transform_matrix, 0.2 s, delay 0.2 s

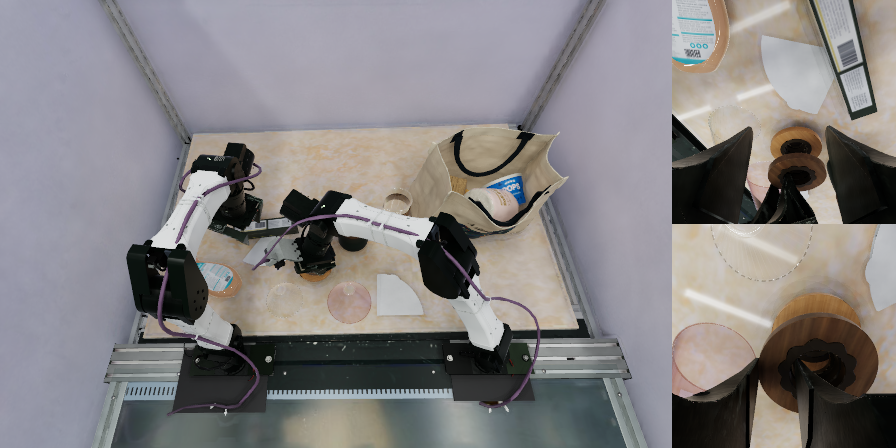R 211 100 83, -18 35 -92, 93 37 -4, 31. L 287 269 146, 9 21 -97, 95 -32 1, 64. Camera -172 16 942, 51 4 -86, 0 -100 -4
right matrix: -0.329 0.927 -0.181 0.211 0.857 0.373 0.355 0.100 0.397 -0.039 -0.917 0.083; gripper: 0.031
left matrix: 0.309 0.947 0.087 0.287 0.923 -0.320 0.214 0.269 0.231 0.014 -0.973 0.146; gripper: 0.064

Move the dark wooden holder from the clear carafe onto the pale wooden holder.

right matrix: -0.343 0.924 -0.169 0.213 0.851 0.382 0.361 0.099 0.398 -0.020 -0.917 0.077; gripper: 0.000
left matrix: 0.309 0.947 0.086 0.287 0.923 -0.320 0.214 0.269 0.231 0.013 -0.973 0.146
